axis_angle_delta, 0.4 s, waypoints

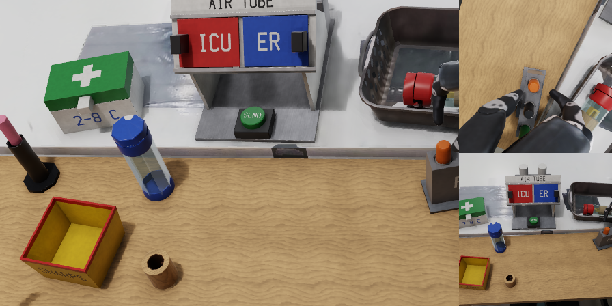R 511 -214 93, -10 25 -96, 89 46 2, 34, tips 8 90 166, 8 144 176, -5 102 119, -25 104 120, -43 106 119. L 253 251 88, 54 -84 2, 84 54 1, 95, tips -18 68 167, -20 175 170, -2 100 118, 18 103 120, 36 106 119. Camera 18 -210 693, 58 31 -76, 22 -95 -22

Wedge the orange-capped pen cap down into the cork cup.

right position: -0.3 0.3 -2.5; rotation: -0.85 0.09 -0.52 0.3; gripper: 3.2
left position: 0.0 0.1 -0.2; rotation: 0.44 0.87 0.21 0.5
